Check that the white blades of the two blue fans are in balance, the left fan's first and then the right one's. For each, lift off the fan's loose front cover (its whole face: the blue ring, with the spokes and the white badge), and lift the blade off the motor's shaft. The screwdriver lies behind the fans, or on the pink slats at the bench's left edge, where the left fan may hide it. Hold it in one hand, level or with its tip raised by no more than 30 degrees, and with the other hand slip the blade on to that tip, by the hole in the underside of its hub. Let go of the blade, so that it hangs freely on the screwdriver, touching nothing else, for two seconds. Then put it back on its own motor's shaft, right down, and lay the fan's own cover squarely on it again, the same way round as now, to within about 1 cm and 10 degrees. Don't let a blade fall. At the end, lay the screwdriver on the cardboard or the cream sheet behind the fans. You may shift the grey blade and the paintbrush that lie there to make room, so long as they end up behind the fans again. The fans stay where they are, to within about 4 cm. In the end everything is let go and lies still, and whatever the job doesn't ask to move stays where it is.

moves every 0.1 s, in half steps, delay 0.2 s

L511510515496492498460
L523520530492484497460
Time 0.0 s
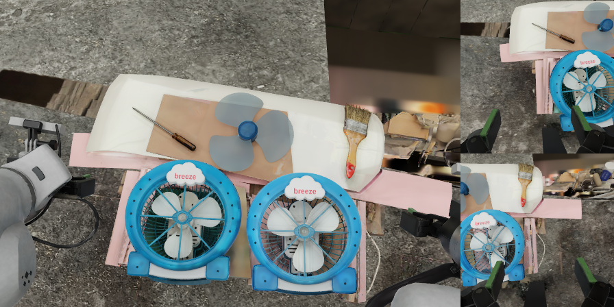C567 R590708306505587550599501488085e557668158 L422711325504587549599502488085e423667175

L538534551487474493460
L550542568483466491460
L546538570483468493467
L547536578481464494476
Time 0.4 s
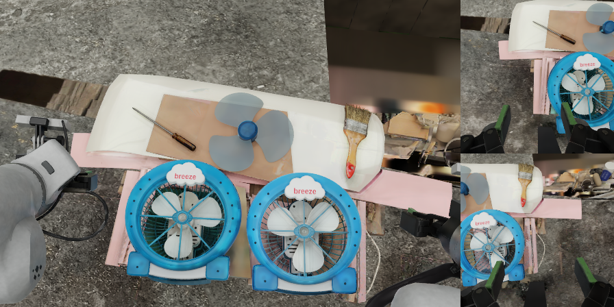C567 R590708306505587550599501488085e557668158 L425714328503589546600500494059e424664178

L547534582481462492486
L544528577483466491495
L547530580483466491500
L551534584483464489500
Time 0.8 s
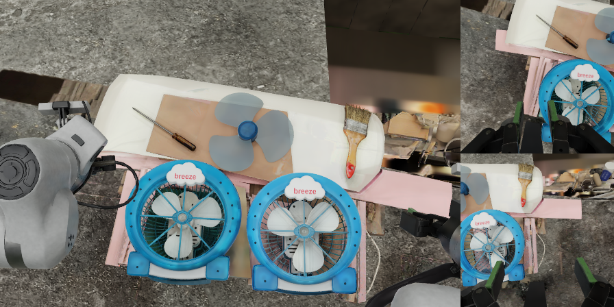C567 R590708306505587550599501488085e557668158 L433722337498593538599497513030e428653193

L547530578485466491500
L551532582485464489500
L553534584483462489500
L551530578485466489500
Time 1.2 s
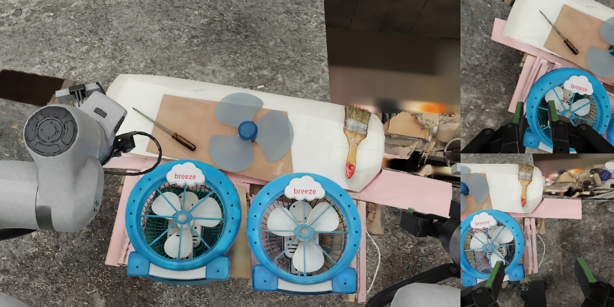C567 R590708306505587550599501488085e557668158 L439728345496595530596495529030e431645209

L553534580483466489500
L555536582481464490500
L548532574483466491500
L548534576481466492500
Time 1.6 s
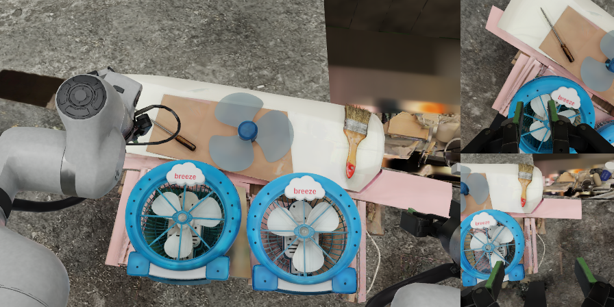C567 R590708306505587550599501488085e557668158 L446733355496597523589493545030e433641225

L548538576479464494500
L544536573481466494500
L546542574482468496500
L544550575481468494500
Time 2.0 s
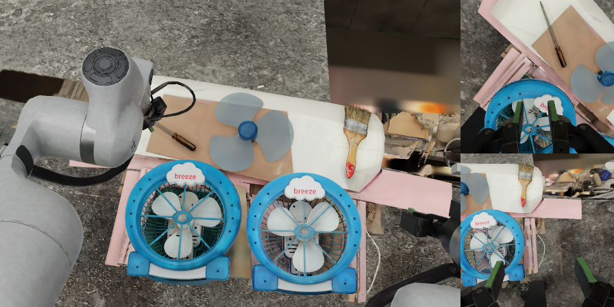C567 R590708306505587550599501488085e557668158 L452739362497599516582493557030e433640239

L544554575481468494500
L542564573484470495500
L540570571484472495500
L540574567486474495500
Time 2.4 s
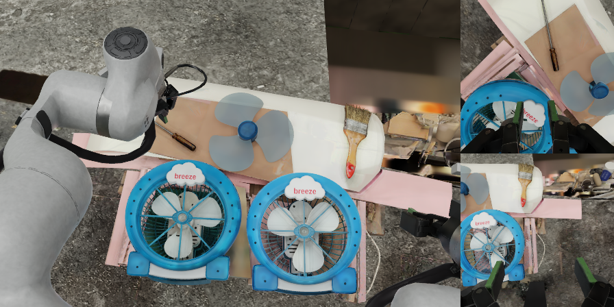C567 R590708306505587550599501488085e557668158 L458747371499600508572495570030e431643256

L532552552488482497500
L528556544492486499500
L523562540494488500500
L521572540494488500500
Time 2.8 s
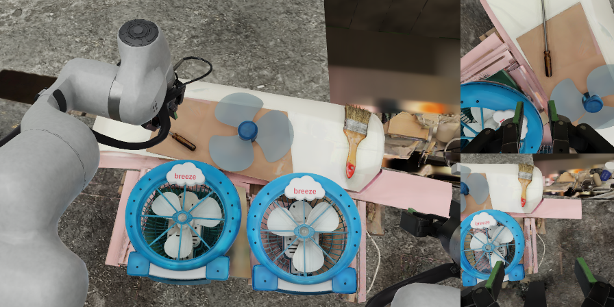C567 R590708306505587550599501488085e557668158 L463759379502600501563498578030e429648272

L517556537498492502500
L513564537
L509572535
L507578534
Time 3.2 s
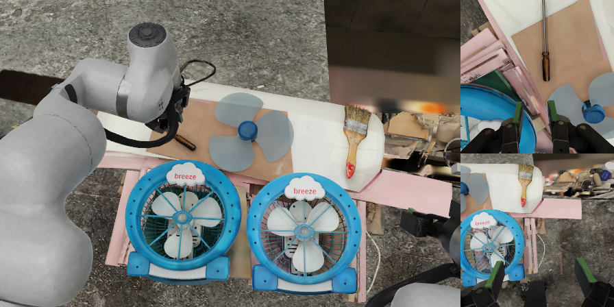C567 R590708306505587550599501488085e557668158 L464768381502600498560500580030e428652279

L506564530
L506558530
L506548530
L504542530
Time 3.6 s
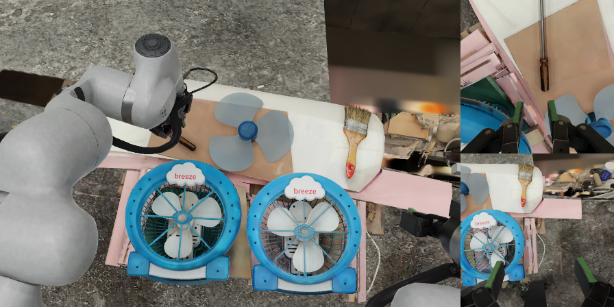C567 R590708306505587550599501488085e557668158 L465780383502600497560501580030e428657286

L504532528
L504528526
L504522524
L504520524
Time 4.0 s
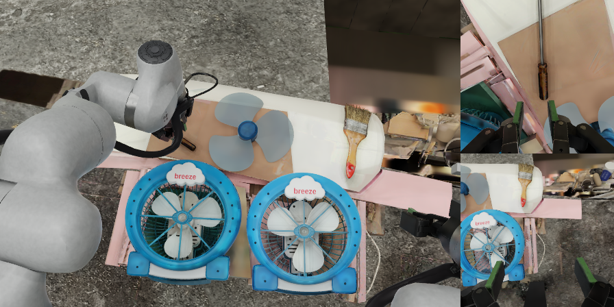C567 R590708306505587550599501488085e557668158 L465786384502600497560501580030e428659289

L504518522
L504516522
L504518522
L504514522
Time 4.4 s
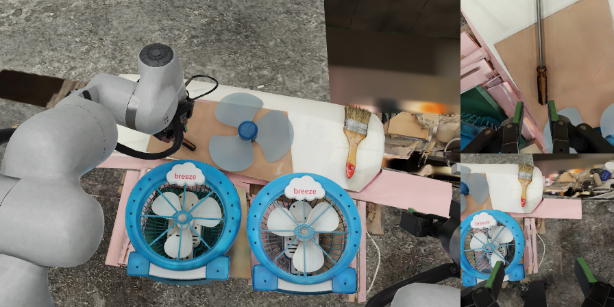C567 R590708306505587550599501488085e557668158 L465789384503600497560501580030e429661291

L504510522
L504506520
L504502520
L504498520
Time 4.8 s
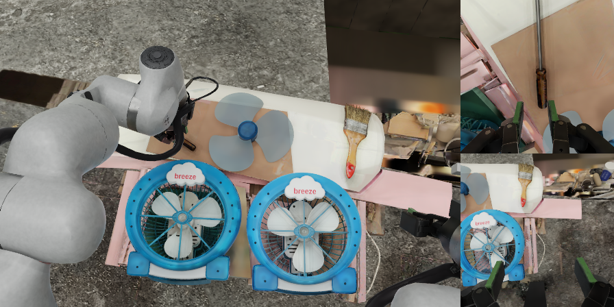C567 R590708306505587550599501488085e557668158 L465791385503600497560501580030e429662292

L503498518
L501498518
L503500516
L503500510
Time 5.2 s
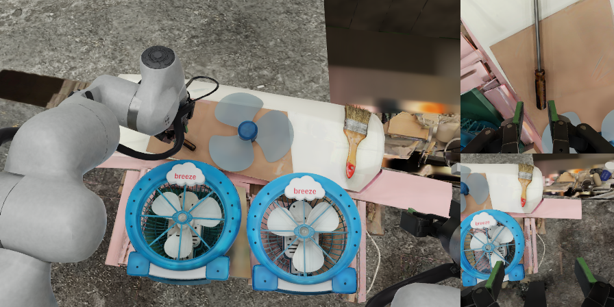C567 R590708306505587550599501488085e557668158 L465791385502600498559500580030e429663293

L500502506
hold
hold
hold
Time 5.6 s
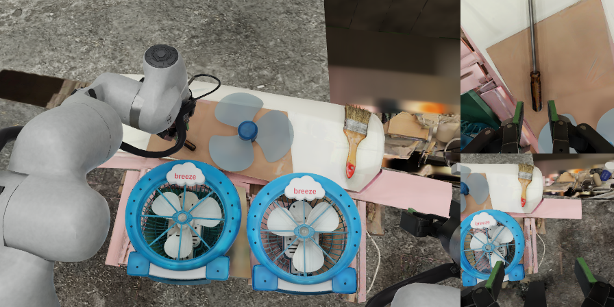C567 R590708306505587550599501488085e557668158 L466792387501600499559500581030e430663293

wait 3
L502514498
L502530498
L504548498
L504556496500498500500
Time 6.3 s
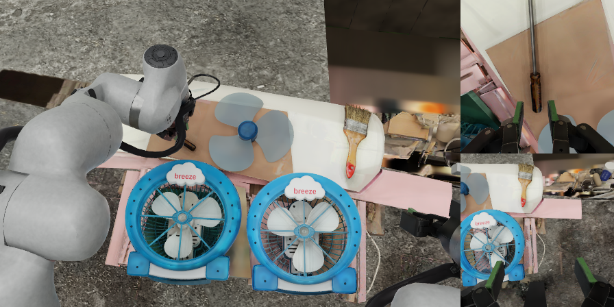C567 R590708306505587550599501488085e557668158 L466793387501600499559500581030e430664294

L504556496
L504542498
L502532498
L502524500
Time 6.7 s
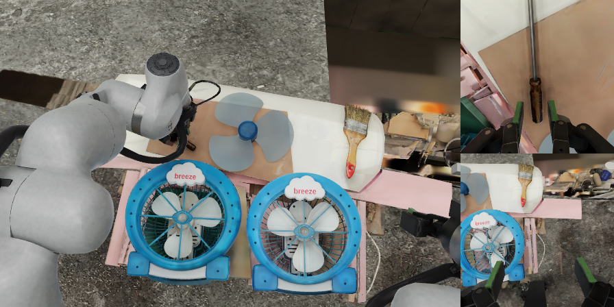C567 R590708306505587550599501488085e557668158 L466801387501600499559500581030e430667297

L500518502
L500516502
L500516502
L500516502
